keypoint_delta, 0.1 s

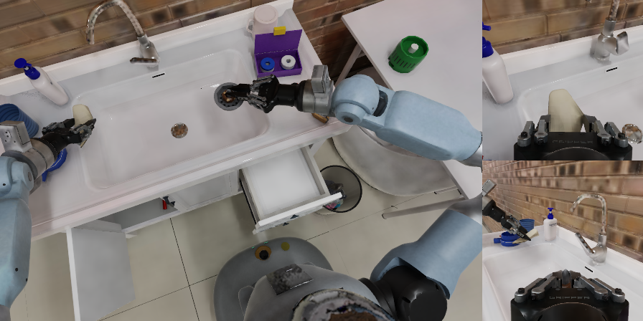R -27 601 373, -92 29 25, 26 -1 97, 13. L -437 690 337, 6 65 75, 100 0 -8, 48. Camera 1339, 0 95 30, 100 0 0

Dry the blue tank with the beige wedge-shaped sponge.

R500500500503500512497500488 L464480469459468526545467519
